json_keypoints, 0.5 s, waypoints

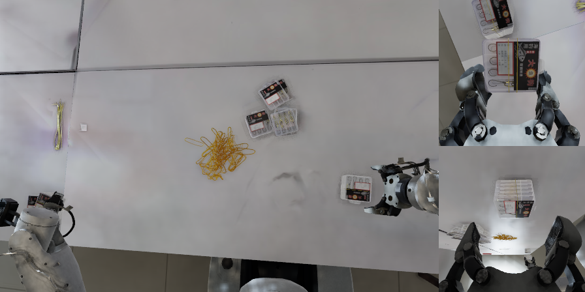R 304 -227 88, 3 34 -94, -100 7 0, 107. L 214 674 110, 14 51 -85, 96 -27 0, 75. Camera 302 27 916, 13 18 -98, 3 -98 -18
{"right": {"points": [301.2, -268.4, 200.4, 367.6, -232.1, 87.6, 240.8, -222.6, 87.7]}, "left": {"points": [196.9, 613.0, 212.1, 260.0, 661.0, 110.2, 168.3, 687.2, 110.4]}}

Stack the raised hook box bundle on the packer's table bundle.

{"right": {"points": [301.7, -265.8, 166.1, 369.1, -230.3, 53.4, 241.6, -219.7, 53.1]}, "left": {"points": [202.7, 658.6, 208.7, 238.6, 718.8, 107.4, 183.9, 725.9, 107.3]}}
